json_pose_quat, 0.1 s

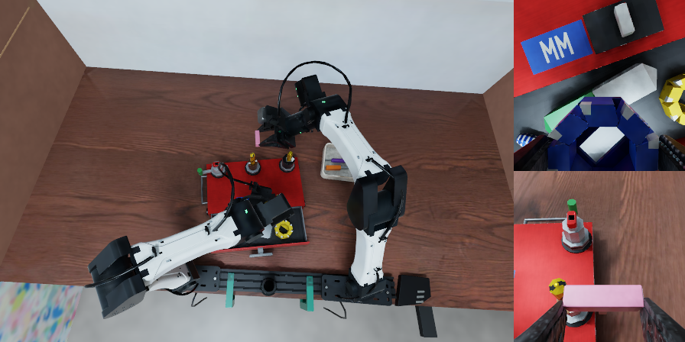R 396 52 198, -7 80 -60, 99 11 2, 45. L 168 59 124, 30 -4 -95, -16 -99 -1, 54. Camera -15 52 931, 38 1 -92, 7 -100 1
{"right": {"position": [0.396, 0.052, 0.198], "rotation": [0.327, -0.594, -0.669, -0.304], "gripper": 0.045}, "left": {"position": [0.168, 0.059, 0.124], "rotation": [0.008, 0.985, -0.082, 0.151], "gripper": 0.054}}

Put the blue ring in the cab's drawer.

{"right": {"position": [0.396, 0.053, 0.199], "rotation": [0.327, -0.594, -0.669, -0.305], "gripper": 0.000}, "left": {"position": [0.153, 0.050, 0.111], "rotation": [-0.017, 0.987, 0.005, 0.161], "gripper": 0.014}}
